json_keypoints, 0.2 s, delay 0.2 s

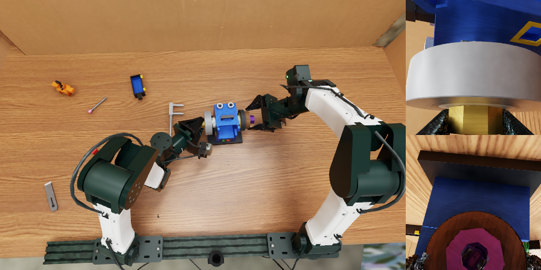R 385 -131 99, 7 69 -72, -99 -4 -14, 60. L 378 34 87, 72 -67 -17, -26 -4 -96, 29. Camera 62 39 785, 37 -2 -93, -3 -100 1
{"right": {"points": [376.2, -214.1, 185.1, 424.4, -129.3, 104.7, 345.4, -132.4, 93.6]}, "left": {"points": [291.6, 115.1, 106.7, 371.7, 33.2, 63.2, 384.5, 35.4, 110.3]}}

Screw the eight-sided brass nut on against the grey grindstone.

{"right": {"points": [376.9, -213.4, 179.3, 424.0, -127.5, 99.8, 346.9, -129.9, 89.7]}, "left": {"points": [291.1, 113.6, 106.7, 370.8, 33.2, 56.1, 387.2, 35.8, 116.1]}}
